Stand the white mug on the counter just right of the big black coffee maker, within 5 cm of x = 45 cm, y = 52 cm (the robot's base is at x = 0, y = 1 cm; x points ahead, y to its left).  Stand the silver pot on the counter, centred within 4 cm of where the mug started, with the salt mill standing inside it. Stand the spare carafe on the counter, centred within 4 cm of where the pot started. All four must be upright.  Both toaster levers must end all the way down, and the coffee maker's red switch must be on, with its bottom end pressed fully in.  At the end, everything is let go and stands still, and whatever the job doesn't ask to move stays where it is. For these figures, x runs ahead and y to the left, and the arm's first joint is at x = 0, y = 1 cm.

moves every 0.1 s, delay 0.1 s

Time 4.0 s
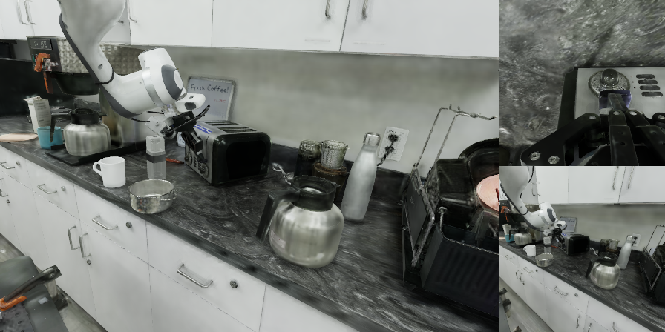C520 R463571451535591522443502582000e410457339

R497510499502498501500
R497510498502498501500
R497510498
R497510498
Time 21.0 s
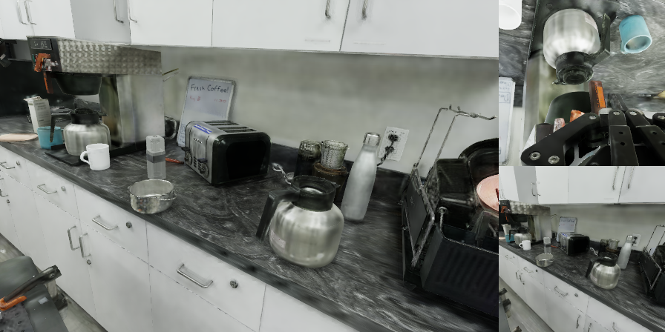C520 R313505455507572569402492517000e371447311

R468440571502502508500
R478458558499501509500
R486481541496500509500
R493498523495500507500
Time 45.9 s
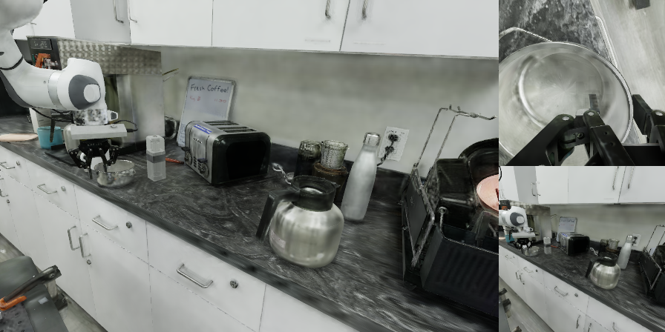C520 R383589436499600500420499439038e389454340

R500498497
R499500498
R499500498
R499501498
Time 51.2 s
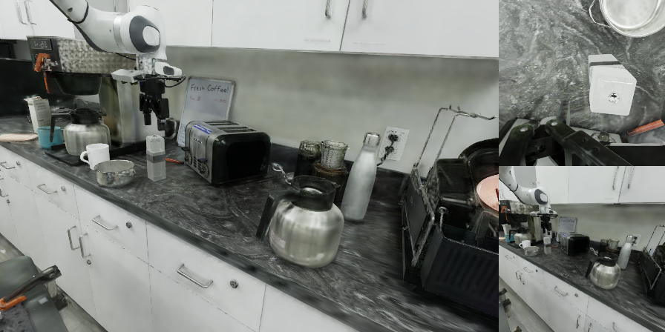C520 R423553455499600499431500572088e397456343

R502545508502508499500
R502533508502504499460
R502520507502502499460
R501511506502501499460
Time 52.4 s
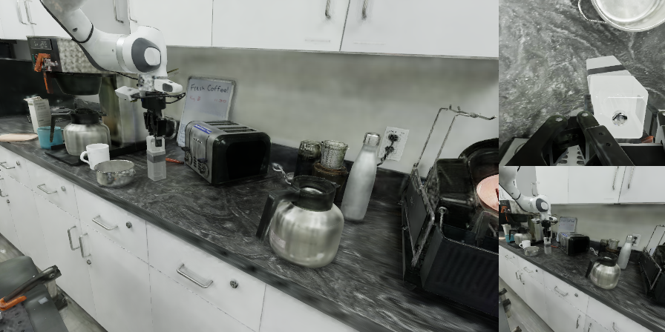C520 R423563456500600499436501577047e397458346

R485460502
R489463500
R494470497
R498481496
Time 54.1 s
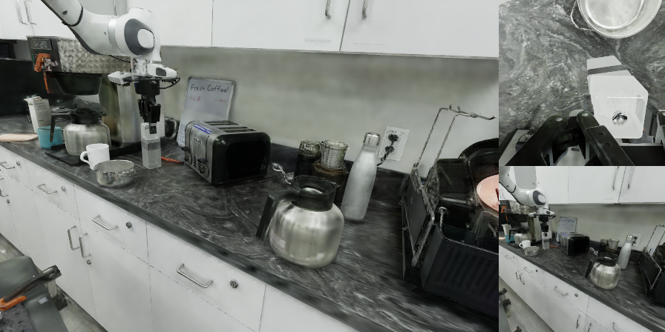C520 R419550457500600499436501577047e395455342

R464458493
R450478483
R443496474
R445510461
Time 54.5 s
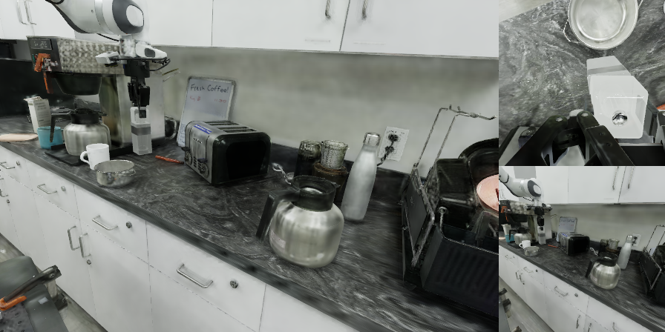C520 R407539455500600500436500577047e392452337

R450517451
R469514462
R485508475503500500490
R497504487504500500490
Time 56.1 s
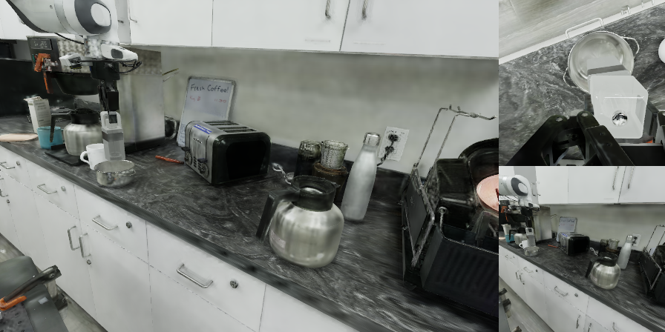C520 R394543442500600500436499577047e388448325

hold
hold
hold
R499524501
R498547501
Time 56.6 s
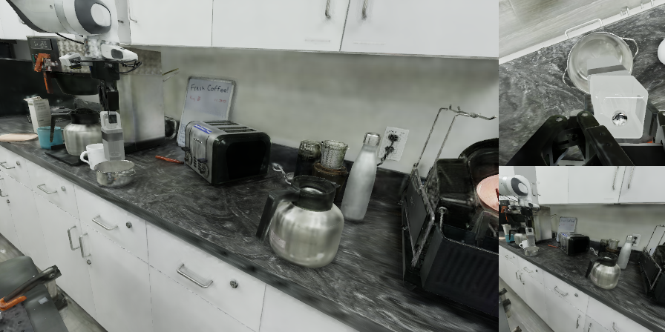C520 R394544442499600501436499577047e388448326

R498558501
R498560501
R499545502
R499530503
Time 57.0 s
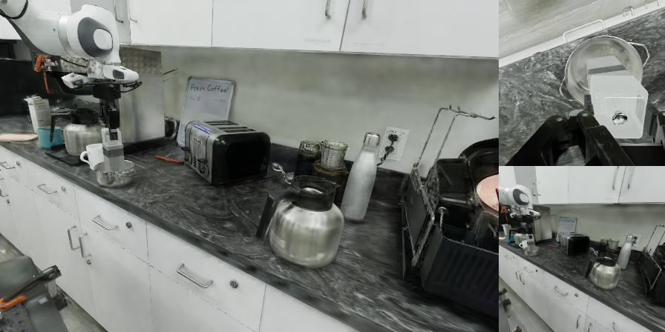C520 R394560442499600500436499577047e389449330

R500514503
R500505503
R500505501
R500506501
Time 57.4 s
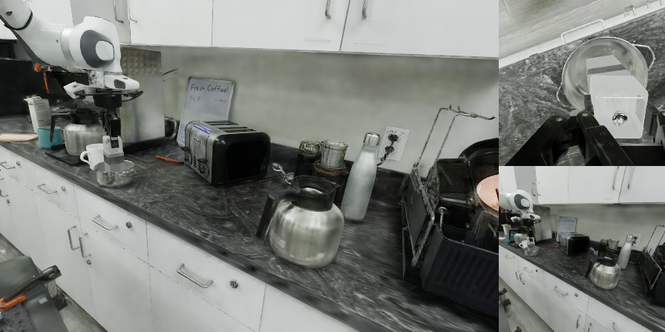C520 R394563442499600500436499577047e389450332

R500506501499500499540
R500506501499500499540
R500506501499500499540
R500506501499500499534
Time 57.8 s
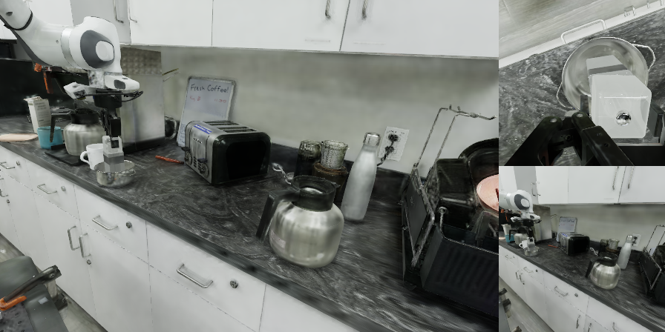C520 R394564442499600500436499577068e389450332

R500504501500500499525
R500501501500500499516
R501499501500500499507
R501498500
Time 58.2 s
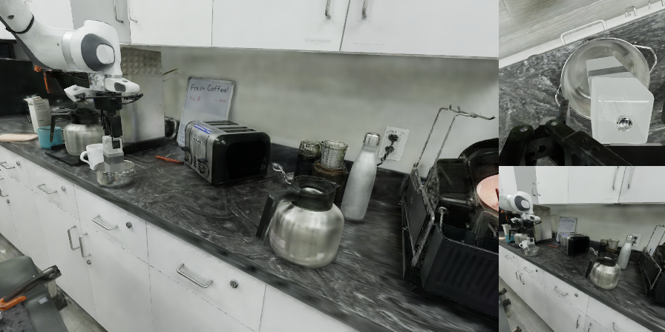C520 R393565442499600500435499576088e389451333

R501498500
R500498500
R500498500
R500498500
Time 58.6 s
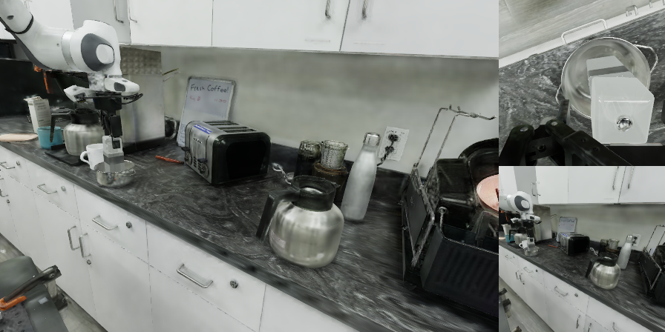C520 R393565442499600500435500576088e389451333

R501498500
R501498500
R501498500
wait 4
R502473498
R503447497
R515427489
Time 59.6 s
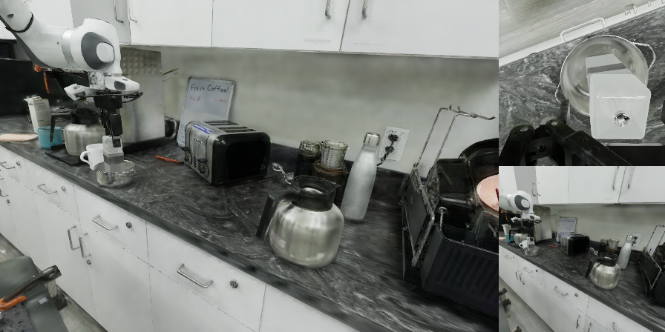C520 R394561443500600500436500577088e389450331

R525418482
R543432470500500500500
R556449462500501500500
R566472456500501500500
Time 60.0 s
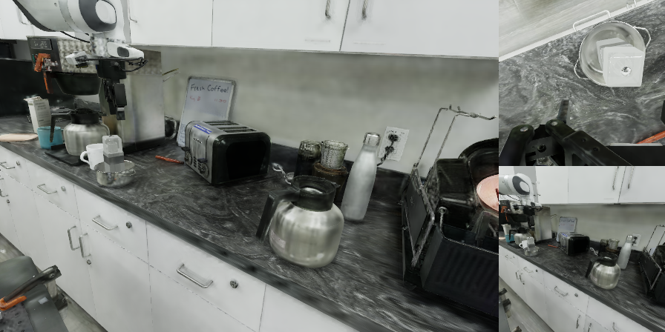C520 R408536437502600502438500579088e389447320

R570489452499501500500
R571503449499501500500
R570509448499501500500
R569512449500500500495
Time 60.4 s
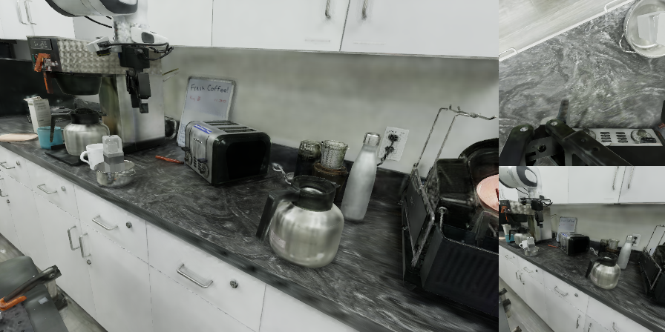C520 R429534425502600501442501581088e390445313

R568512451501500500495
R568511454502500499495
R568511455503500499500
R569511457503499499500
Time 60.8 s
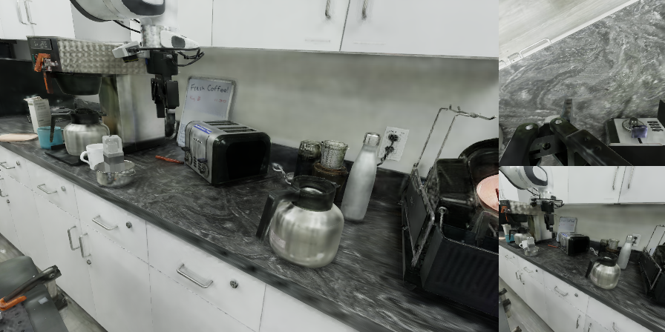C520 R451536411503600500445502583083e392445308

R569511457503499499500
R570512458503500499500
R571512460503500499500
R572513461502500498500
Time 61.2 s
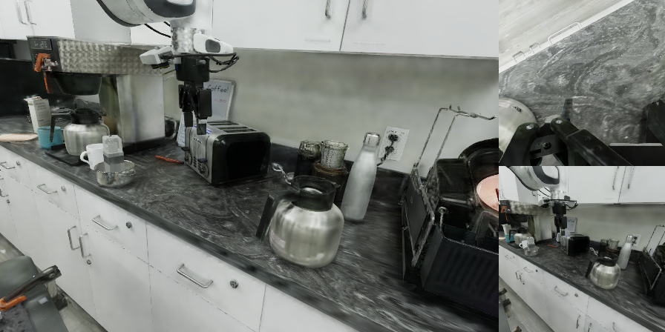C520 R473537396504600502447501585082e394445307

R574514463
R576514465502500498495
R579513467502500498495
R580513468502500499495
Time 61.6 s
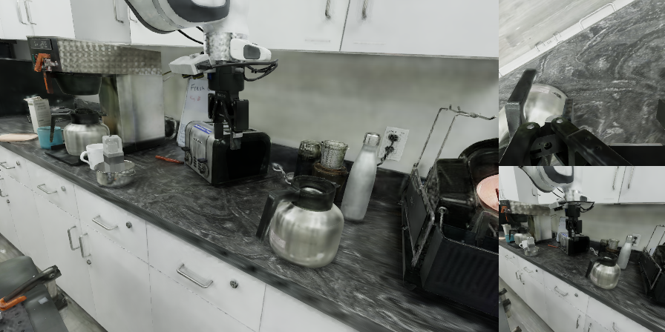C520 R497540379506600502450501586077e400446309

R580512470502500499500
R582512471502500499500
R583512471502501499500
R561511484
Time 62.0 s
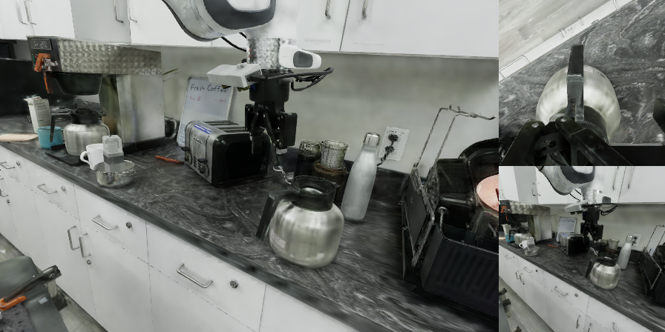C520 R516542368507600503452501588076e406448314

R540509497
R520507508
R509504513502497500500
R505502511502497500500
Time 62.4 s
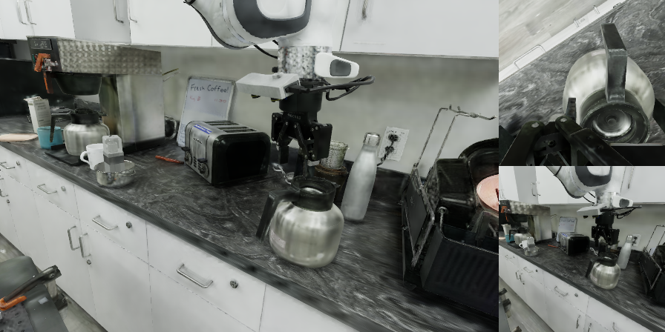C520 R525544365508600502453502588076e412450318

R504501510502497500500
R503502507
R503503505
R502503502
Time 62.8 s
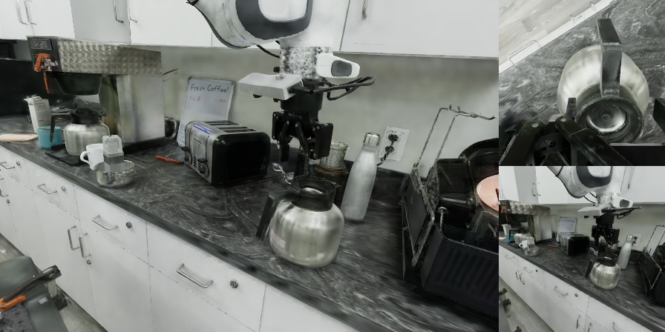C520 R526544367507600504451500587076e413450319

R502502500
hold
hold
hold
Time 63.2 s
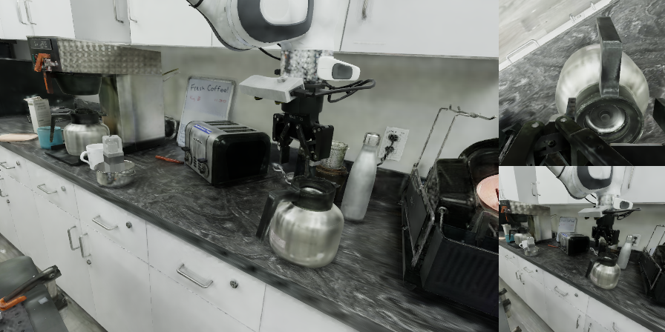C520 R526544367507600504451500587076e413451320

hold
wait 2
R501514502
R504530504500501501500
R505543506
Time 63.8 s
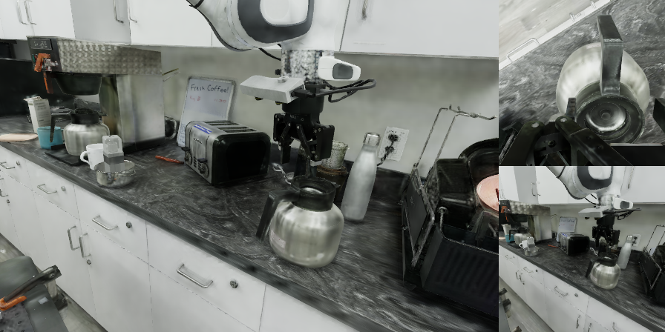C520 R527546368508600505451500587076e414452321

R506552505500502501500
R505547503
R503538502
R500523501500500500460
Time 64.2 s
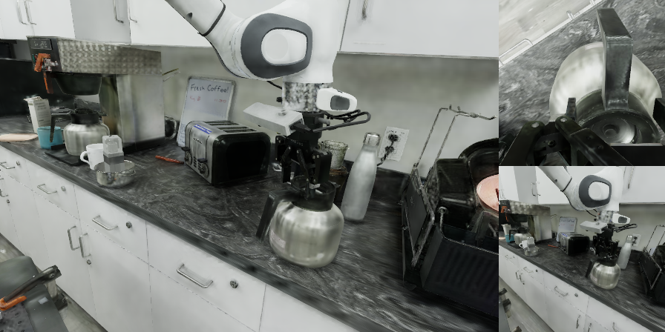C520 R529559369507600504453500588076e418454325

R498511500500500500460
R496504499501500500460
R496502498501500500460
R496502498501500500460
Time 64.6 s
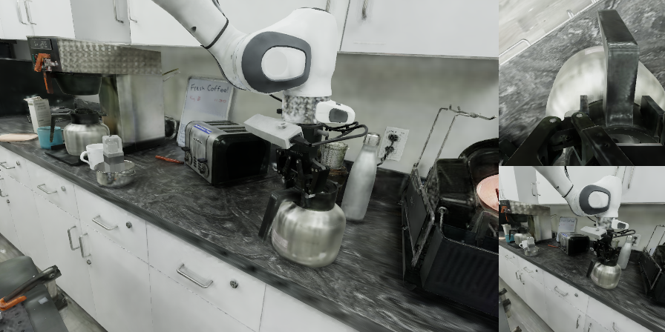C520 R530562370508600503453501588045e420456327

R496503498501500500460
R496502498501500500465
R497501498501500500474
R497501498501500500477
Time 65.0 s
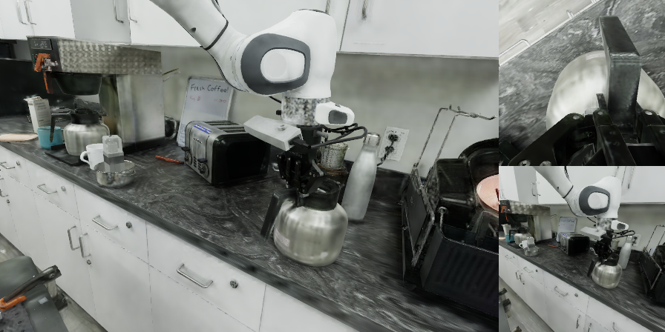C520 R530563370508600503453501588023e420455327

R497501498501500500477
R487480501501500500477
R477460504
R478460504
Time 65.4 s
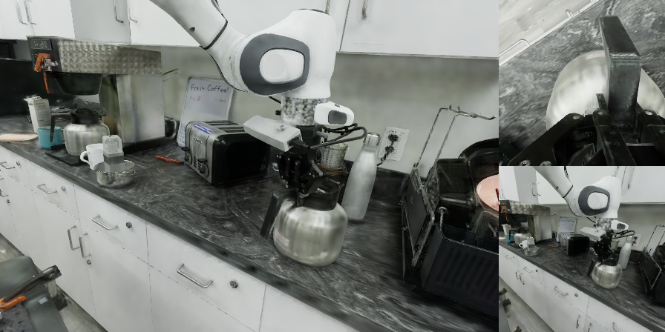C520 R529562370508600504452500588023e419455326

R481463503
R489469501
R494475499
R497479499
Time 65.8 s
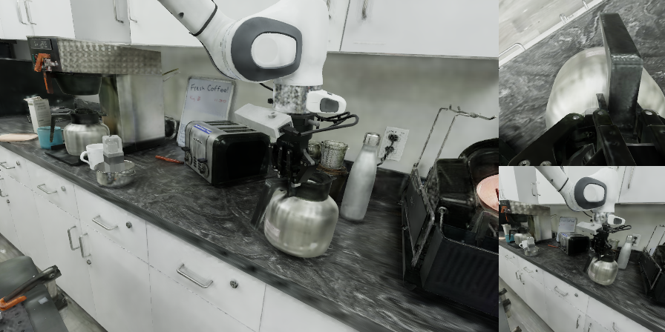C520 R524557371507600506451498587023e416452323

R498481499
R499482500
R500485501
R501490500
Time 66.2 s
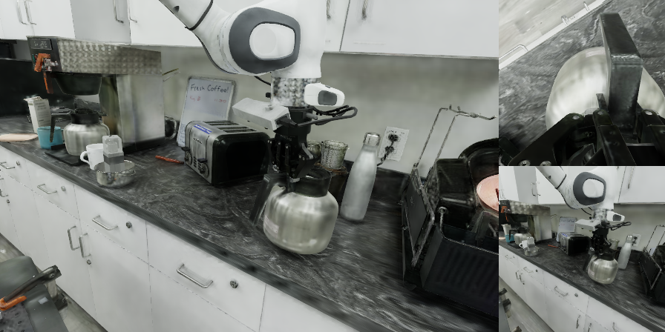C520 R523554371507600505452499588023e414451322

R503496500
R504501500
R504503501
R504503501
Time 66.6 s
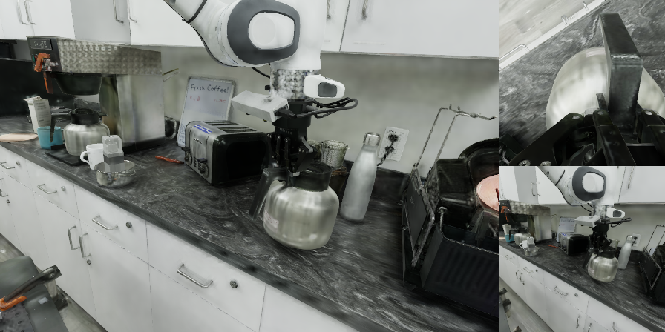C520 R523552370508600505453499588023e413451321

R504503502
R504503502
R504503501
R503502501
R502501501
hold
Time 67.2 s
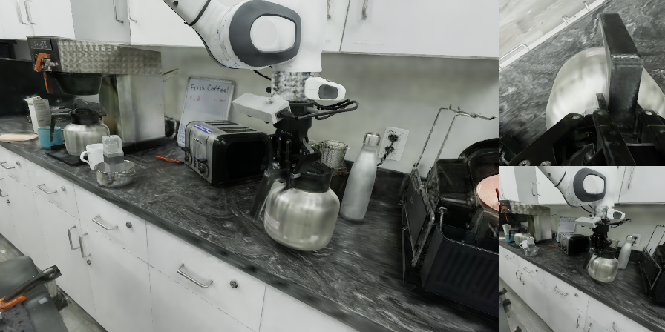C520 R524553371508600504453500588023e414451322

hold
hold
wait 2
R480499506
R461499513
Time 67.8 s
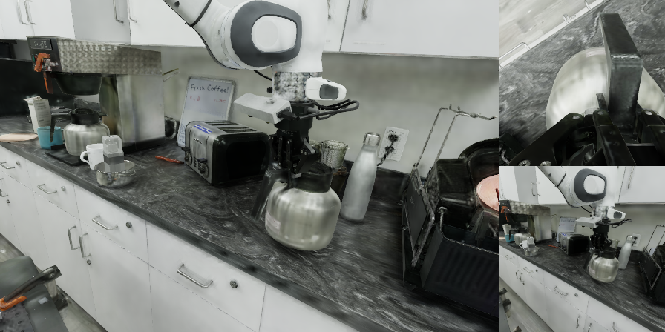C520 R524553371508600504453500588023e413451321

R443499518
R430498520
R424496520
R424496517
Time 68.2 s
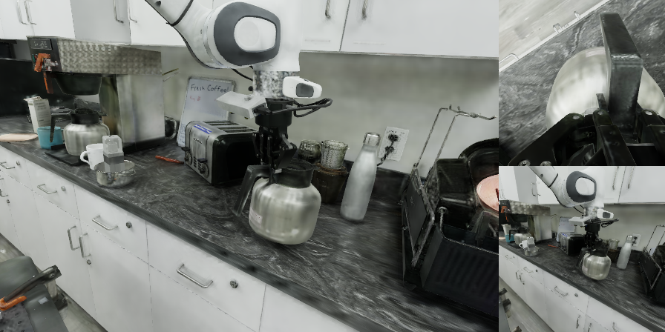C520 R507553379506600502453501588023e407449318

R426496516
R428497515503500498490
R429497515503500498490
R430498515503500498490
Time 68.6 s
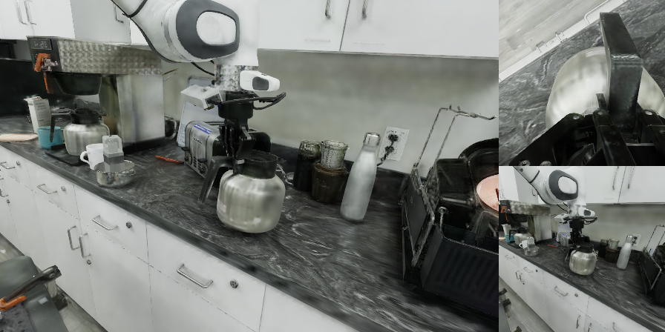C520 R490552385505600502453501588023e400446312

R430498516503500497490
R431498516503499497490
R432498515503499497490
R433498515503500497490
